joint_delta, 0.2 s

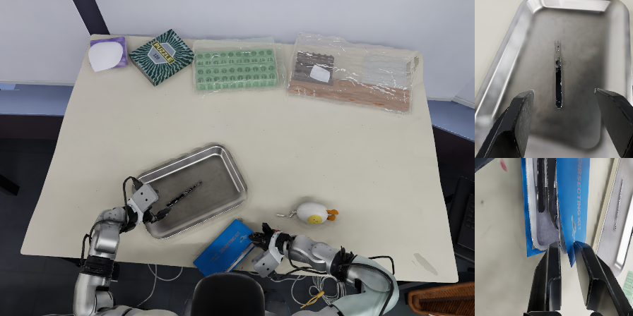R joints -59 -68 80 -22 -12 -4 18, 240 -38 45, 24 68 -69, 47 54 70, 12. L joints -22 65 -6 1 -33 31 -52, 324 210 81, 53 -57 -63, -75 -66 -5, 56. Camera 20 -10 1072, 41 2 -91, 5 -100 0

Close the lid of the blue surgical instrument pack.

R526485506508456479444501 L498502504503499496498501
